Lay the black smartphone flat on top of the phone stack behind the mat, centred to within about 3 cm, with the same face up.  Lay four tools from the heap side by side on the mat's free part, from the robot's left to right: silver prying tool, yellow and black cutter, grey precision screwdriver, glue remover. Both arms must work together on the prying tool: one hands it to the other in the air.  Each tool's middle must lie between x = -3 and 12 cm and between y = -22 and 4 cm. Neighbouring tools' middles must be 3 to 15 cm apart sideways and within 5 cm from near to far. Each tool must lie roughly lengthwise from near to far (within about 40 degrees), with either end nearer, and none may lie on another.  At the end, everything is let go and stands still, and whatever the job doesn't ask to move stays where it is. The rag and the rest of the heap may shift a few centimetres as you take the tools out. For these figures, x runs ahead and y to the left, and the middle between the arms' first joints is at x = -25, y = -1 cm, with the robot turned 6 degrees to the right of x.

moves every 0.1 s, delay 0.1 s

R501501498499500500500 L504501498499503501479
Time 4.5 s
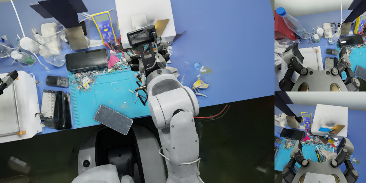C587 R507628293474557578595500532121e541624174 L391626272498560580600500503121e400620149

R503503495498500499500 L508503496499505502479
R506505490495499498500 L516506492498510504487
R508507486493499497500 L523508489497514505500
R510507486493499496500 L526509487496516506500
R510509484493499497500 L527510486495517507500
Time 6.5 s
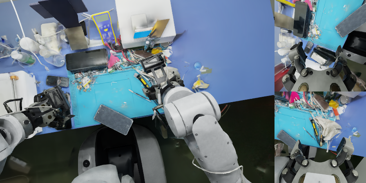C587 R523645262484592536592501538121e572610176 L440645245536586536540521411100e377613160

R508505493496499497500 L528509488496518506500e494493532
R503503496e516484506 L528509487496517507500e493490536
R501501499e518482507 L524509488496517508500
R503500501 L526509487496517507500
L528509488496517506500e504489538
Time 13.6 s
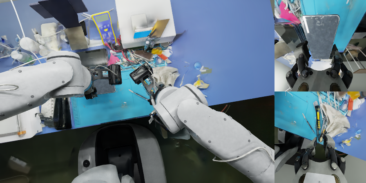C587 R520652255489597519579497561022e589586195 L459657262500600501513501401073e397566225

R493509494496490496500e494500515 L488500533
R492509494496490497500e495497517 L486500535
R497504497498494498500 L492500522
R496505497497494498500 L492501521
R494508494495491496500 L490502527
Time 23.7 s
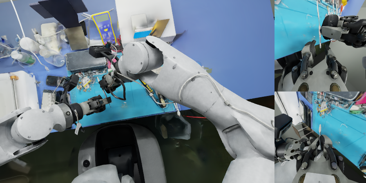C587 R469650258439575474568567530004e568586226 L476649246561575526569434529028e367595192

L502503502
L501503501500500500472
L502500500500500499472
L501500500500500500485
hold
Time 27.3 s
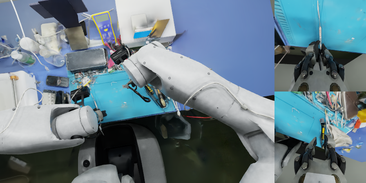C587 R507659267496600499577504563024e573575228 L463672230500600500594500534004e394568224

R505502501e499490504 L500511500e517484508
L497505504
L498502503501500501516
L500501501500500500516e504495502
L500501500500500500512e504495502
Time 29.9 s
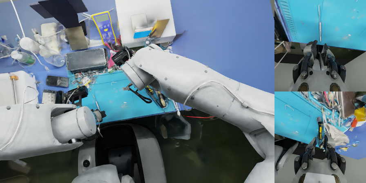C587 R509660267500600501576499565024e573569230 L463665230499600500594501534019e406545228

hold
hold
hold
hold
hold
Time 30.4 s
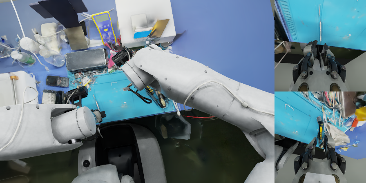C587 R509660267500600500576500565024e572569230 L463665230499600500594501534019e406545228

R501506499 L498499501500501500540
R502511498 L495497501500501500540
R505522496 L489493503501501500540
R506529496499501500500 L485491504501502500521e496481498
R505528495 L483490505502502501509e497478497
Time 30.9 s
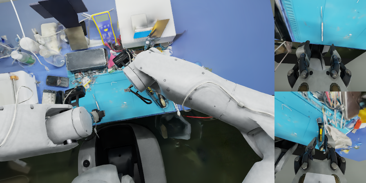C587 R509666267499600501576500565024e572571230 L460663230500600500595500533066e404543228

R503523497 L481489506502502502500
R502517499 L482489504502502501500
R502513499 L481488505502502500500
R501509499 L481488504501502500500
R501506499 L481489505501502501500e492482494
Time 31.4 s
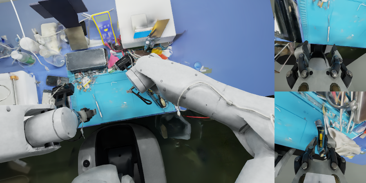C587 R510675266499600500577500564024e570575230 L451658232499600503596500529071e399534226

R502503500 L482489505502502501500e494481494
R502502500 L482488506502503501500
R502502500500501500475 L481488505
R502502500500501500475 L481489505502502500500
R502501500500500500482 L482489505502502501500
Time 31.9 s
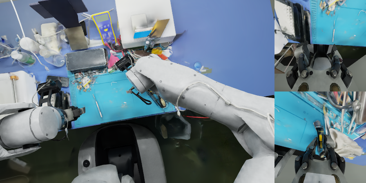C587 R510676265499600500577500564019e570575230 L443653235498600505597500525071e395526223

R502501500500500500482 L482489504501502501500
R502494500500500499482 L482489505502502501500
R501487500 L481489505502502500500
R498480501 L484489504
R498478502 L485491504501501501500
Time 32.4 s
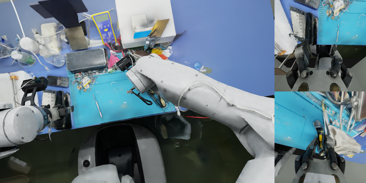C587 R511673265501600500577500564019e571574230 L433647237498600508598500521071e388519219

R498480502 L489493503
R498488502 L494496501
R498487502 L491494502501501500500
R498483501 L486491503502502500500
R497487502 L487492504
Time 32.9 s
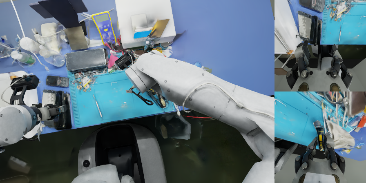C587 R511666265501600500577500564019e573571230 L428643238498600509598501518071e385516216

R498494501 L492495502
R499498500 L496498501500501500500
R499498500
R498498500
R498498500
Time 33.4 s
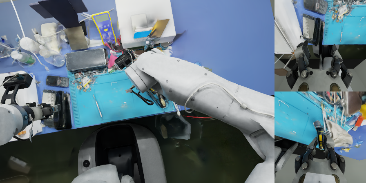C587 R511664265500600500577500564019e573570229 L425641239498599510598501517071e383514214

R499498501
hold
hold
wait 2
R493500496500501501490
R486501492500503501490
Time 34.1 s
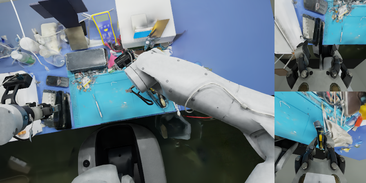C587 R510663265500600500577500564019e573570230 L425641239498599510599501517071e383514214

R476502486500504500490
R469502482500504500490
R470502482499502501490
R471502482499503501490
R469503482500505500490
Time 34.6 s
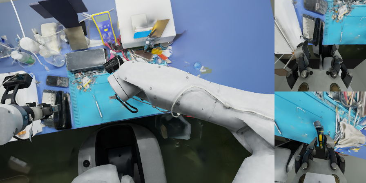C587 R498664259500600500582500557019e567573233 L425641239498599510599501517071e383514214

R467503480500504500490
R467502480499503500490
R466502480499504501490
R467502481500504501490
R468506481500504500490
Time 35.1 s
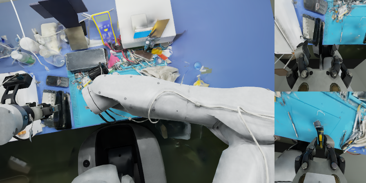C587 R482664251500600500587500550019e557579236 L425641239498599510599501517071e383514214

R468509481500504500490
R478508486
R487516487498504501490e491540478
R491524488497504501490
R496523495
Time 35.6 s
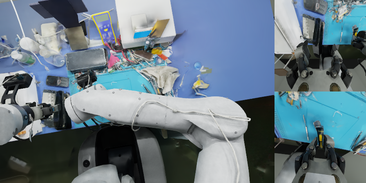C587 R471669245499600501589500545019e549594232 L425641239498599510599501517071e383514214

R499518498
R500512499
R500508499
R500504500500500500514e499497503
R500502500500500500509e499496503
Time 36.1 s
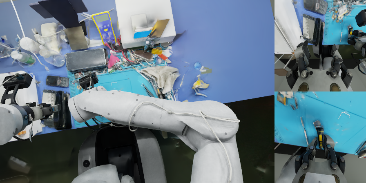C587 R470675244499600500590501544019e547598230 L425641239498599510599501517071e383514214

R502501502501500499507
R501501501
hold
hold
R501495500
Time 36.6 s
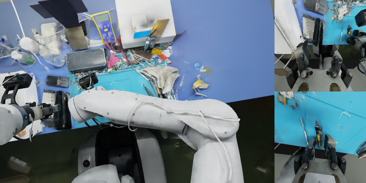C587 R471675244500600500590500544027e547597230 L425641239498599510599501517071e383514214

R500488500
R506477501500500500514
R511471501501500500514
R522479502501501500508
R530488500500501500500
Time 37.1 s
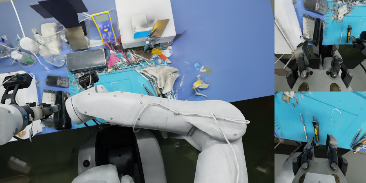C587 R474667245501600501590499544040e551595230 L425641239498599510599501517071e383514214

R532493501500501498500
R532495501501502498500e526482499
R534495502e529479497
R538496504501501498500
R539496504501501497500
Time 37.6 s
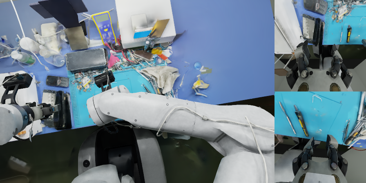C587 R488664244502600501591498542040e563590227 L425641239498599510599501517071e383514214

R538496503501502498500
R537496503
R538496502501502498500e527480487
R539496501501502497500e525478487
R537495503502501498500
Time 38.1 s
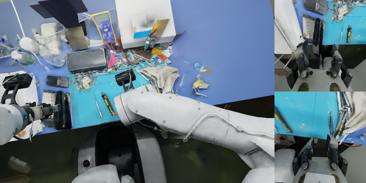C587 R509662245506600502592494540040e578582220 L425641239498599510599501517071e383514214

R522497502
R520498500500501499500
R520498500
R522498501500502499500
R518498500
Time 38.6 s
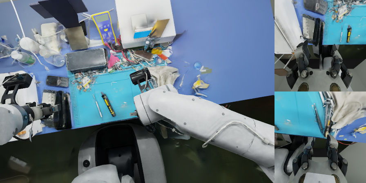C587 R520660246507600503592492539040e585576214 L425641239498599510599501517071e383514214

R514498500501500499500
R510499499
R507499499
R507500499e503492499
R507499499500501500500e503492499
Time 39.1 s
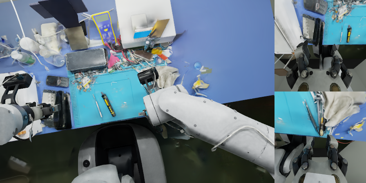C587 R527660246509600504592491538040e588573210 L425641239498599510599501517071e383514214

R508498501
R507498501
R505499500
hold
hold
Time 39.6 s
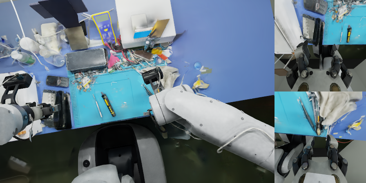C587 R531659246509600504592490537040e590570209 L425641239498599510599501517071e383514214

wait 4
R500505498
R500511495
R502521490499499499500
R504528489
R504527491
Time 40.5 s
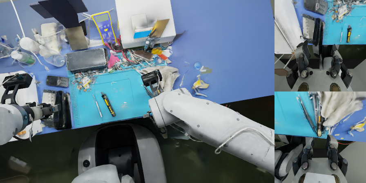C587 R530664245509599505592490538040e590572208 L425641239498599510599501517071e383514214

R503524494
R502518497
R502514497
R502509499
R501507499
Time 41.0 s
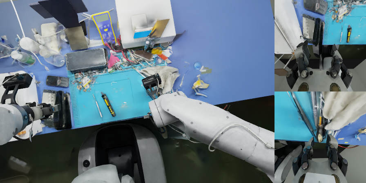C587 R531673243509599505592490538040e588575209 L425641239498599510599501517071e383514214

R501504499500500499460
R501502498500500499460
R501501498499500500472
R501501498499500500472
R501501499500500500472
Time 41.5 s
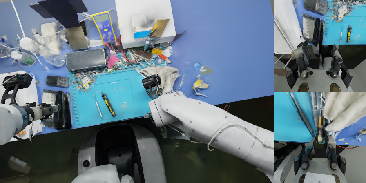C587 R531674243509599505592490538029e588575209 L425641239498599510599501517071e383514214

R501494499
R501487499
R499478501
R499473504
R499475504
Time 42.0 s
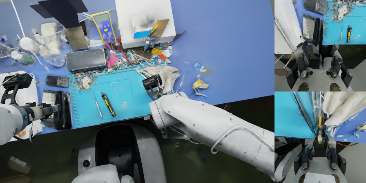C587 R532669242510599503592490538029e589573208 L425641239498599510599501517071e383514214

R500479504
R499488503
R499495503
R499498501
R499498501
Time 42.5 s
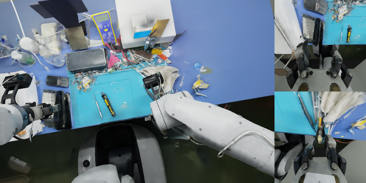C587 R532663243509599504592490538029e591570207 L425641239498599510599501517071e383514214

R499498501
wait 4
R492501500
R484501500500499500490
R472502499
R465503499500498500490
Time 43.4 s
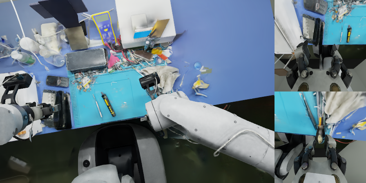C587 R527662243510599505592489538029e588572210 L425641239498599510599501517071e383514214

R463503498499497500490
R463503498499497500490
R462503500500497500490
R461503499500497501490
R474502499
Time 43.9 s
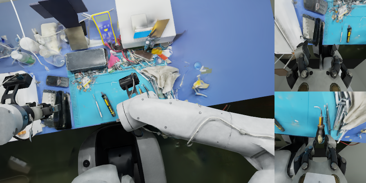C587 R510663243510599504590489541029e577580221 L425641239498599510599501517071e383514214

R476507499500498500490
R471512499
R476510495499498501490
R486515494e489509502
R495520498e492505503
